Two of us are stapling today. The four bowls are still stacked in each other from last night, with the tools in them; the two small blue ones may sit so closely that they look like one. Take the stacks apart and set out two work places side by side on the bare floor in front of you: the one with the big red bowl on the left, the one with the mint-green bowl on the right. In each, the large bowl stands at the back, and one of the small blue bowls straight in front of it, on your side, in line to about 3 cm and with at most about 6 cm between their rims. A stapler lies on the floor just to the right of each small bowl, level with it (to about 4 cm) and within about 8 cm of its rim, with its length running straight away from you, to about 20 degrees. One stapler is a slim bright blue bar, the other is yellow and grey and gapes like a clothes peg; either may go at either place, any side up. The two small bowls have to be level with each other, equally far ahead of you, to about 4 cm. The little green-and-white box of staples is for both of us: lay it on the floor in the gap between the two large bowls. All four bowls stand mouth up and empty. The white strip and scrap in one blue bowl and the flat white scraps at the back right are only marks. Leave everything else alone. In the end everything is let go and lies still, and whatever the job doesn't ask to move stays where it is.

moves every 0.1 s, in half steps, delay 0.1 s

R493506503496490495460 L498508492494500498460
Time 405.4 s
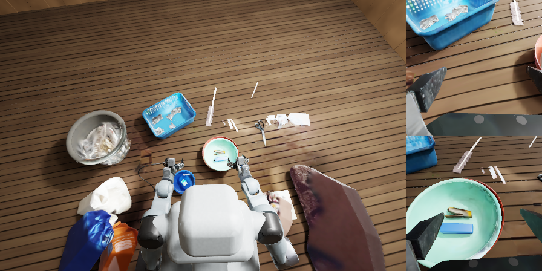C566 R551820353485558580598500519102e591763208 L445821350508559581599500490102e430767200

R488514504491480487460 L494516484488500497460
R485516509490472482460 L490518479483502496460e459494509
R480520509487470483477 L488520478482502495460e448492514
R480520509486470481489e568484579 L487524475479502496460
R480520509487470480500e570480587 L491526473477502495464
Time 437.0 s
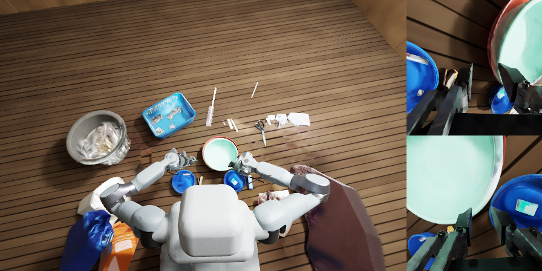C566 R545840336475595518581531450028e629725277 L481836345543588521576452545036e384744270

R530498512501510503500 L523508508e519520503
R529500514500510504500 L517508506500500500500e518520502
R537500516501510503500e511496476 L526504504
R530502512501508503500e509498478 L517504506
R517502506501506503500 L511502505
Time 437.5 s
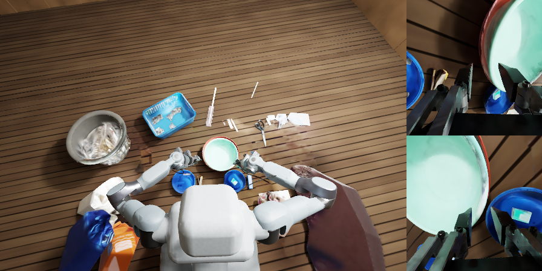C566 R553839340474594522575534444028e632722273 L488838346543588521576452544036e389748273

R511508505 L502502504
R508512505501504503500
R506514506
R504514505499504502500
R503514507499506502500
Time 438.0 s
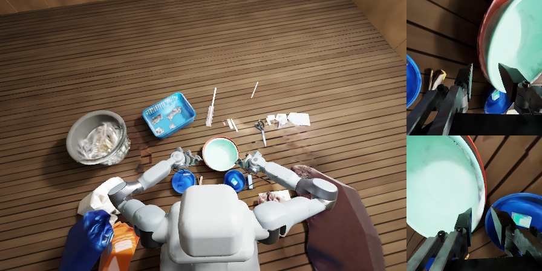C566 R555841342473593524573536442028e632722271 L489838347543588521576452544036e390749273

R504512505
R502508504
hold
hold
hold
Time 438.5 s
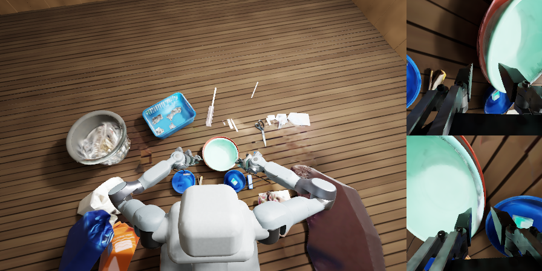C566 R556843343473593524571536440028e631724272 L489838347543588521576452544036e390749273

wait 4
R494518506
R489538510
R489550510
R493554507
R497542505
R500530500
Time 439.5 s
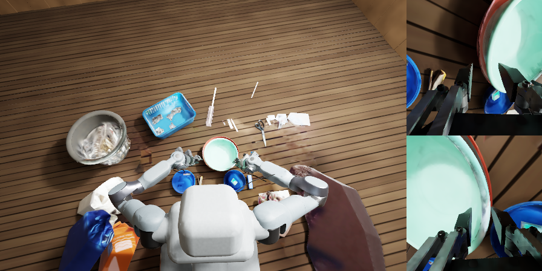C566 R552852346472593524571537440028e627729275 L489838347543588521576452544036e390749273

R502522501
R497522501
R501514498499500497471
R503508495499500497471
R502502497501500498481
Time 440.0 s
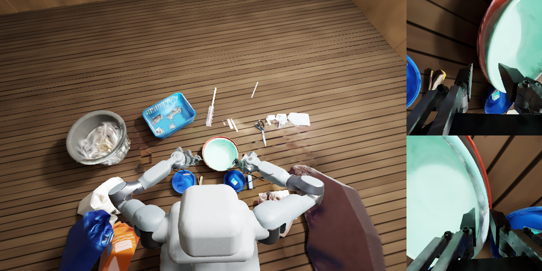C566 R552856347473593524571536440017e625732277 L489838347543588521576452544036e390749273

R501502498500498500485
R500502496500498500485
R502502497498500499485
R504466498
R507430500
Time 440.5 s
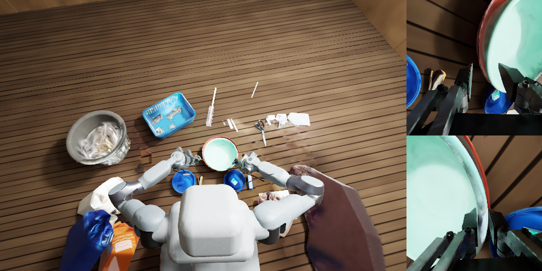C566 R552855346473593523571535440015e626731276 L489838347543588521576452544036e390749273

R523408519e532460473
R534402536e531458470
R549418536
R553430532
R554434534
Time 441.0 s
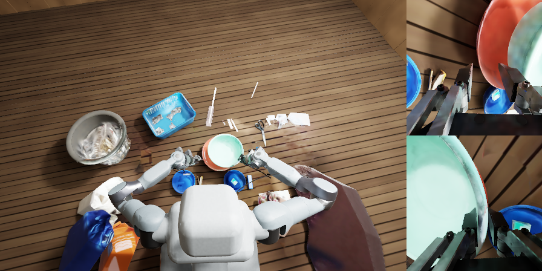C566 R561837349474594522571535439015e632722271 L489838347543588521576452544036e390749273

R556434538
R550440534
R545448531
R525470521e506494487
R509486513e501504491
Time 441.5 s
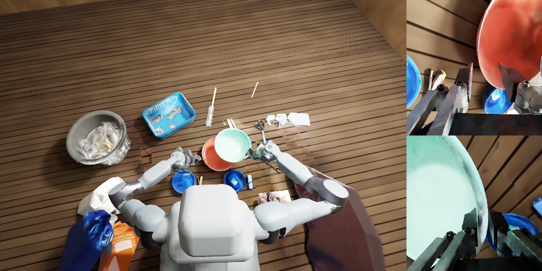C566 R573824355474594523572535439015e636714268 L489838347543588521576452544036e390749273

R500496504
R498496503
R497494505
R497496505
R498498503
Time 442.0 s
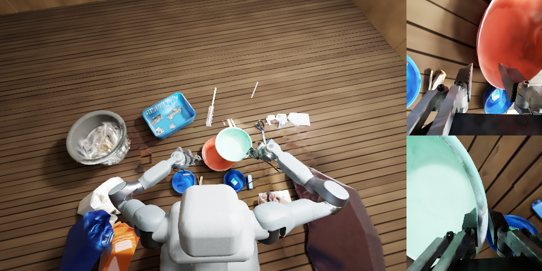C566 R574824355474594523571535439015e636715267 L489838347543588521576452544036e390749273

hold
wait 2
L508518503
L515534507
L523550505
L522560507
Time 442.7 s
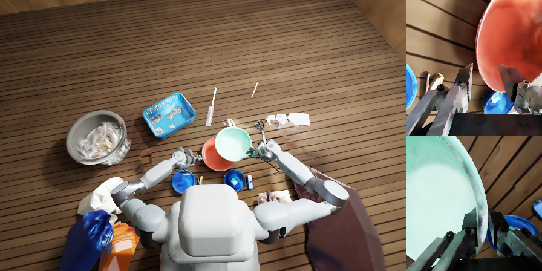C566 R573823356473593523571535440015e636715267 L491841348543588522576452544036e392751274

L523564505
L520564506
L520562506
L519560507e543530503
L510538504e528522497
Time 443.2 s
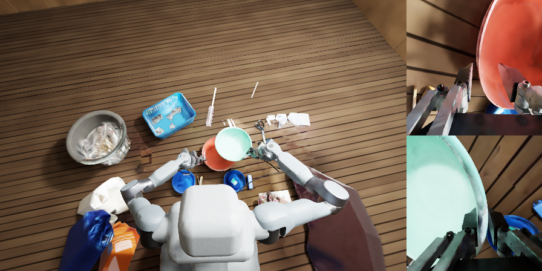C566 R574823356473593523571536440015e636715267 L497854351543587522576452544036e401757277

L508528503
L509528508
L511520502498500499465
L501510498498500499465
L498502499500500500476
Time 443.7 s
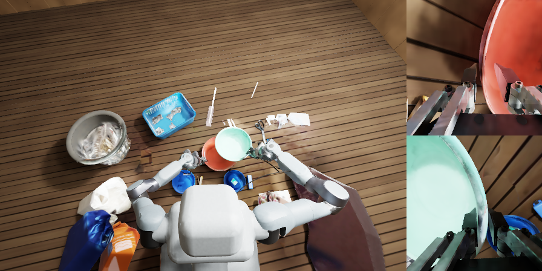C566 R574823356473593523571536440015e636715267 L500863352543588521576452544015e407761278

L500500500500500500495
hold
hold
hold
L496480502
L489462502
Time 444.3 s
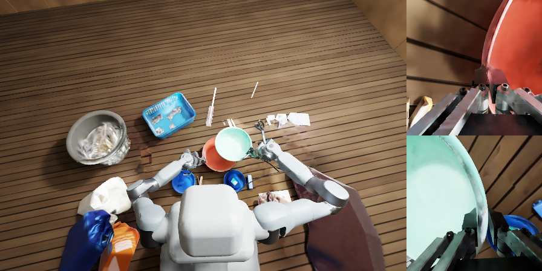C566 R574823356473593523571536440015e636715267 L499863352543588520576453545003e407761278

L483460508
L481466512
L489482507
L497492505
L502496504
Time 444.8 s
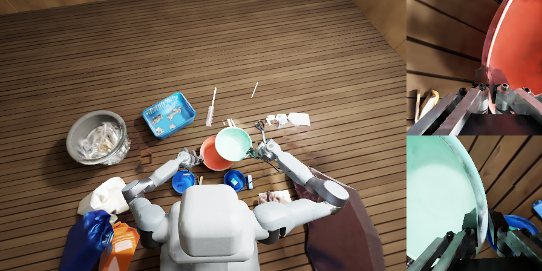C566 R574823356473593523571536440015e636715267 L495857352543588520576453545003e402758277

L501496503
L501498503
L501498503
L501498503
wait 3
L479498503
L456498505
L433500509
L430500510
L429500512
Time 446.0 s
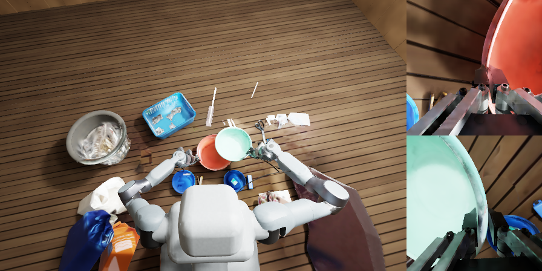C566 R574823356473593523571536440015e636715267 L489856353543588520576452544003e399756276

L426500512
L426498512
L426500512e475484484
L426500512e478484486
L427500511
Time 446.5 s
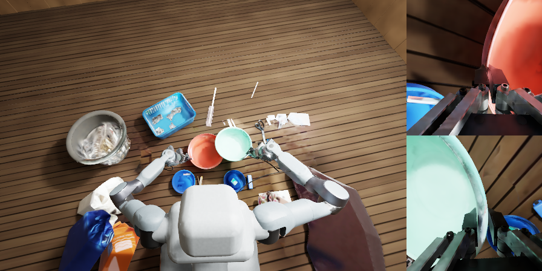C566 R574823356473593523571536440015e636715267 L469855356544588521576452544003e391750273

L422502507
Re500510493 L424500511
R506520506500494500490e494522498 L423500513
R509540513502490501490 L423502513500498500498
R515558514500490500490 L423502513e479470508
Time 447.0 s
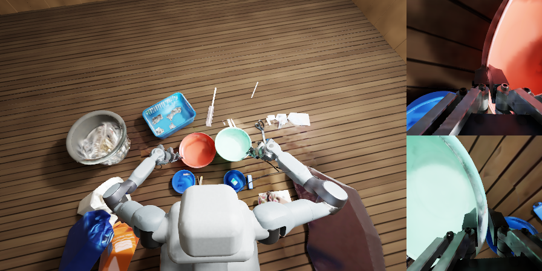C566 R574825357472593523573536442015e635718267 L452855358544587520576452544003e385746271

R519568512497490501490 L420500513e481468512
R515574507497490501490 L420504511
R516574508498492499490 L422508507
R512574503498494499490 L427520506
R509570501499494502490 L435528506e500488522
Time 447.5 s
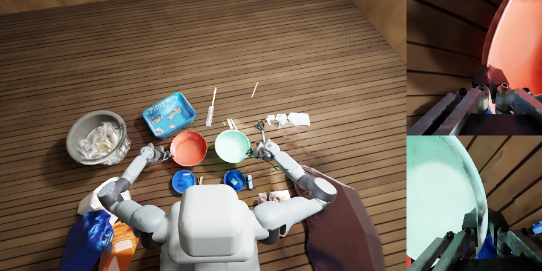C566 R576841361470593521578537449015e630725272 L434855361544587521575451544003e382740272

R507548497 L458524502e501486524
R508540495498498499490 L479522499
R503536499 L493520500
R499538494497498501490 L498522496
R502530494498498499490 L498520496e506492520
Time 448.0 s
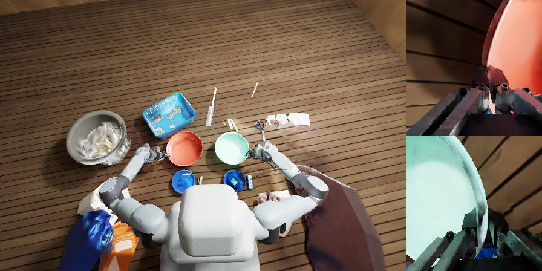C566 R577851361469593520579537452015e627731275 L427860362544587521575452545003e383739275

R503522495e496498514 L498516496e502488523
R500520496e496496514 L495510497
R499516497500498500490 L498504499
R500516500
R500516500 Le499486516
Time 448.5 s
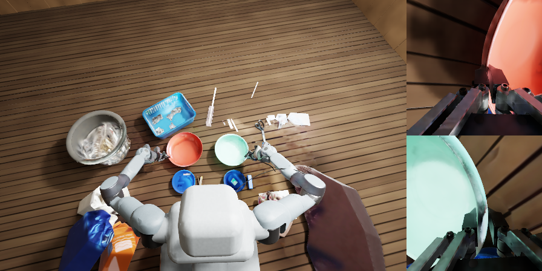C566 R578857361469593519580537453015e625732278 L427862362544588521575452545003e383738278

R499518497 Le500484519
R499512494497500501523 L495502497499502502532
R499508494497500501523e499494509 L497500498498500499532
R499504497500500500520e500494507 L497502498498500499525
R502504497500500500507 L497504498500500500508
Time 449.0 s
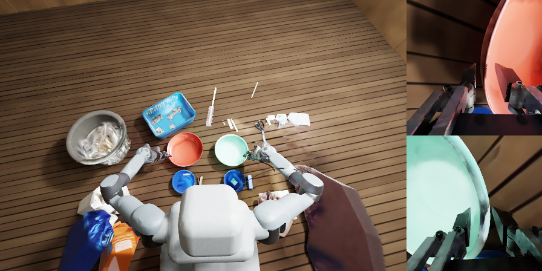C566 R577859361468593519580537453031e624732279 L428862362544587520575451545026e383736280

R504504493
R504504493
R505502496
hold
hold
